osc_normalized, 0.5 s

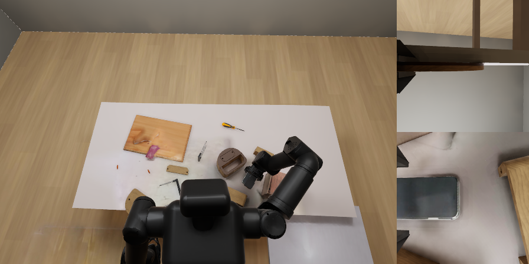R 281 -323 49, 0 0 -100, 59 81 0, 77. L 34 368 6, 95 31 0, 0 0 100, 11. Camera 6 3 1375, 40 2 -92, 1 -100 -2

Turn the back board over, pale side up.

[0.000, 0.000, 0.000, 0.000, 0.000, 0.000, -0.46, 0.000, 0.000, 0.000, 0.000, 0.000, 0.000, 0.34]
